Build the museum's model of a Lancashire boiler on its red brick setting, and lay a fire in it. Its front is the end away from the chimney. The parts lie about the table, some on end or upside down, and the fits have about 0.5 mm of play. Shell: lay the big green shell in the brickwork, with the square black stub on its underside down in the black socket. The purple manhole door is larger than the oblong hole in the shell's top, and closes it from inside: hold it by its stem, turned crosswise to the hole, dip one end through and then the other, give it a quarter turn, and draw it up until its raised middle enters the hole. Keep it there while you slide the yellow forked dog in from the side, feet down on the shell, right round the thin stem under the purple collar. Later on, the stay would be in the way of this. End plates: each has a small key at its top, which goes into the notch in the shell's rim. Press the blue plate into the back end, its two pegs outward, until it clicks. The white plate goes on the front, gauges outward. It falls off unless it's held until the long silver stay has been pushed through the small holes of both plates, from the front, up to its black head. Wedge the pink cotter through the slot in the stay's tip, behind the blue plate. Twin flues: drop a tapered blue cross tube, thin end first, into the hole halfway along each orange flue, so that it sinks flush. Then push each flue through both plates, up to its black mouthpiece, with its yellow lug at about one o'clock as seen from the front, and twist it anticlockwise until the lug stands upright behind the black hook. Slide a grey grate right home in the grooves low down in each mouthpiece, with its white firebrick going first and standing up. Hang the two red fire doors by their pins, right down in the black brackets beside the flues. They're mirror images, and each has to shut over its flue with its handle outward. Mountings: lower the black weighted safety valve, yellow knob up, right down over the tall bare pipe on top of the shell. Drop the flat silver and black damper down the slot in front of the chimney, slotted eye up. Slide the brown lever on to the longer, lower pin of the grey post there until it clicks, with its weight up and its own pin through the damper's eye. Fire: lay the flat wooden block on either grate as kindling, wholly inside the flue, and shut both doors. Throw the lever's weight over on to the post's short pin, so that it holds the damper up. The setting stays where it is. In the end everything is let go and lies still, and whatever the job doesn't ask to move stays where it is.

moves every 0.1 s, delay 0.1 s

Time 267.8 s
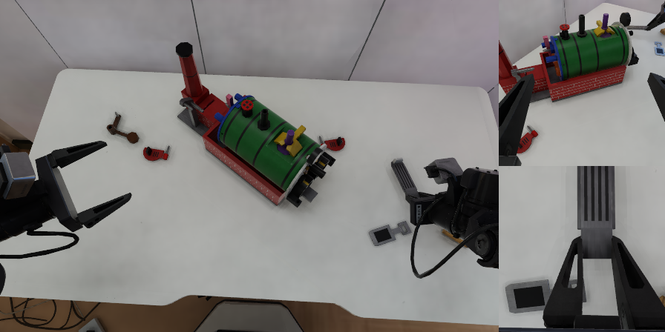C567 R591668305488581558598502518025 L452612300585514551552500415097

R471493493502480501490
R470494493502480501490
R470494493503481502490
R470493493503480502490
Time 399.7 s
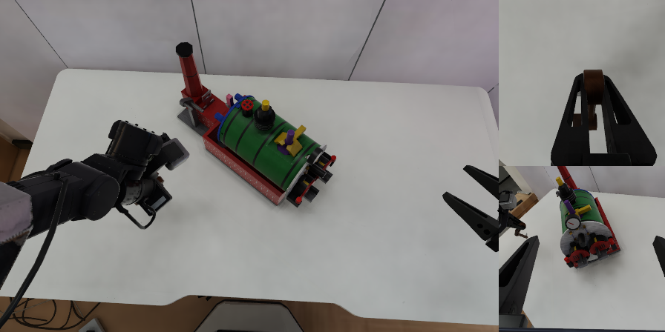C567 R580612293434511574571542557097 L457654311509591540566525429014

L514486526511496485490
L515486527512497484490
L515488526511497484490
L515489526510498485490
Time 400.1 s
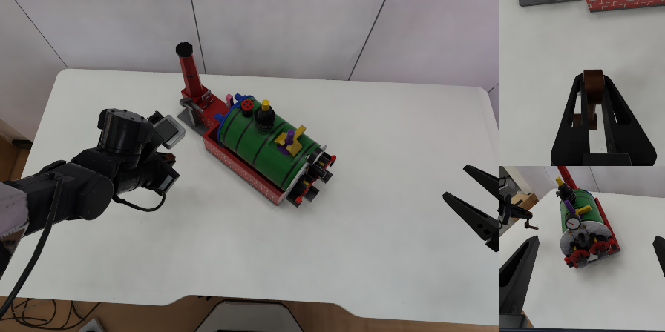C567 R580612293434511574571542557097 L463648322527580554574519436014

L516489527511499485490
L517488528511500484490
L517489527511501484490
L517489528511502485490
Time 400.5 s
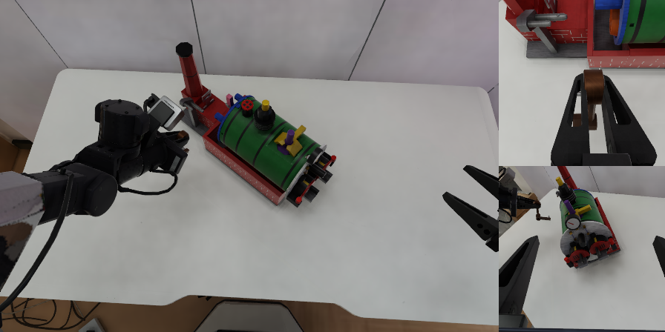C567 R580612293434511574571542557097 L470644331541565564578511439014

L517489528511502485490
L510493518506501491490
L509494516506502493490
L512491518507503492490
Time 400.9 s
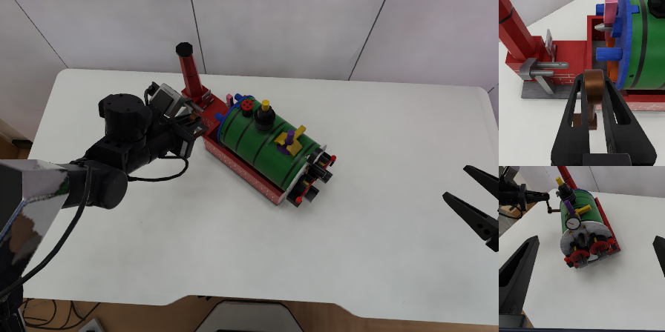C567 R580612293434511574571542557097 L477641341554548569578503437014

L512491520507502492490
L509496516505502494490
L508496513504502495490
L507497510503501496490
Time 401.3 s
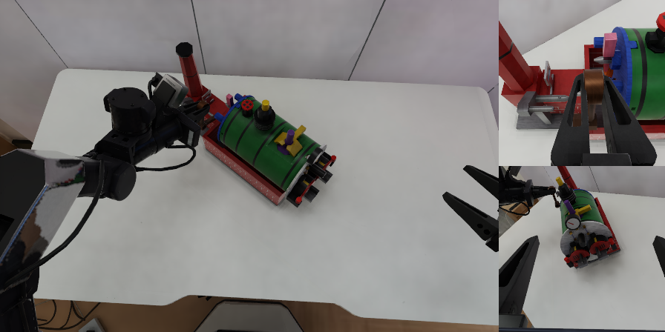C567 R580612293434511574571542557097 L481639346560538571576501435014

L506498508502500498490
L506499506
L506499506
L507500505
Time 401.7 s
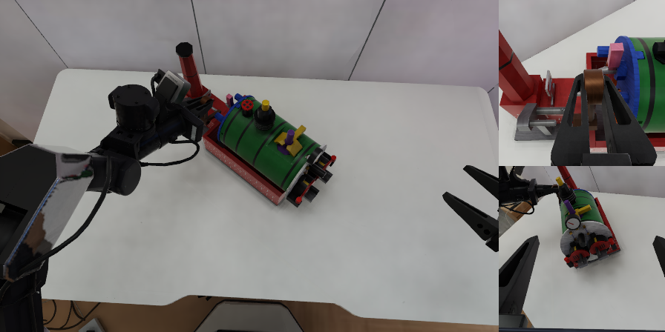C567 R580612293434511574571542557097 L482639350561535571576500435014

L508500505
L506500502
L504498501
L503497500
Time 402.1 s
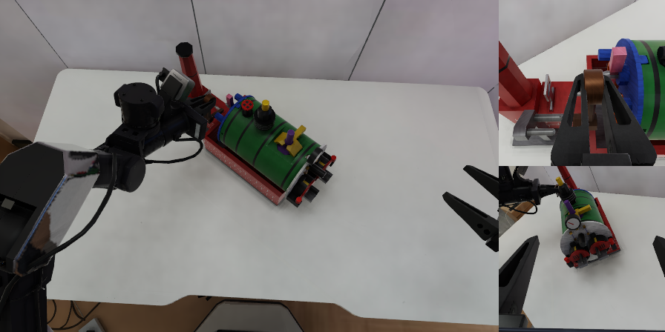C567 R580612293434511574571542557097 L484641352561535571576500435014

L503496500
L503497500
L503497500
L502497500
L501498500
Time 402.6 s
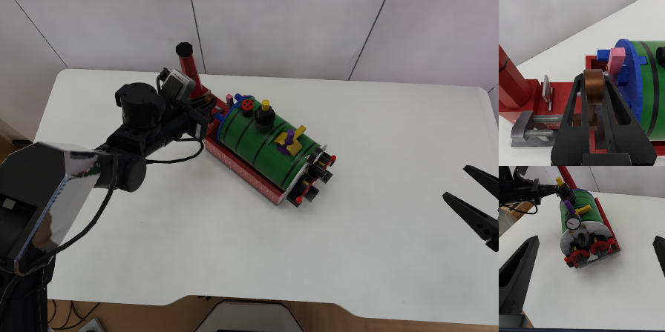C567 R580612293434511574571542557097 L484641352561535571576499435014

L501498500
L501498500
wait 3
L499498501501500500490
L498497502502500500490
L498498502
hold
hold
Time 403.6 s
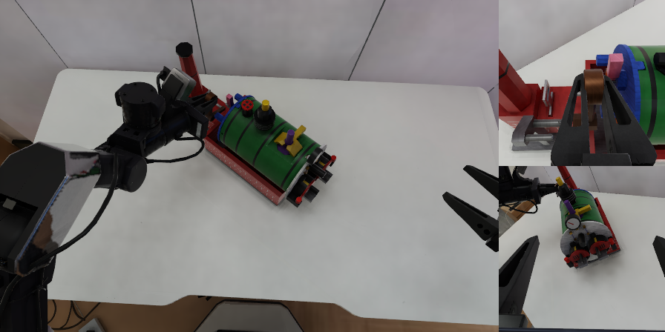C567 R580612293434511574571542557097 L484639352561533571576500435014

hold
L497501501
L496501502
L494500503
L494500504
